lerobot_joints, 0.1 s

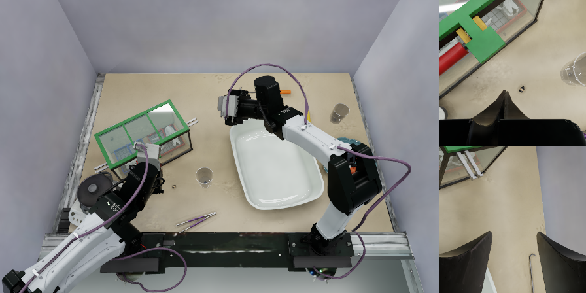R joints 28 99 73 0 -33 -57, 413 -2 211, 40 84 -38, 78 -9 62, 56. L joints -39 34 27 -31 -24 -19, 204 217 131, 82 -13 -56, -15 -99 2, 0. Camera -150 22 976, 47 0 -88, -1 -100 0
{"right_j1.pos": 28.4, "right_j2.pos": 98.8, "right_j3.pos": 72.6, "right_j4.pos": 0.0, "right_j5.pos": -33.3, "right_j6.pos": -57.4, "right_grip.pos": 64, "left_j1.pos": -39.0, "left_j2.pos": 33.5, "left_j3.pos": 26.7, "left_j4.pos": -31.1, "left_j5.pos": -23.9, "left_j6.pos": -18.8, "left_grip.pos": 0}

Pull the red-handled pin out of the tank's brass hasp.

{"right_j1.pos": 32.7, "right_j2.pos": 110.3, "right_j3.pos": 95.0, "right_j4.pos": -29.9, "right_j5.pos": -38.4, "right_j6.pos": -74.6, "right_grip.pos": 58, "left_j1.pos": -39.4, "left_j2.pos": 33.3, "left_j3.pos": 26.4, "left_j4.pos": -29.3, "left_j5.pos": -25.5, "left_j6.pos": -18.0, "left_grip.pos": 0}
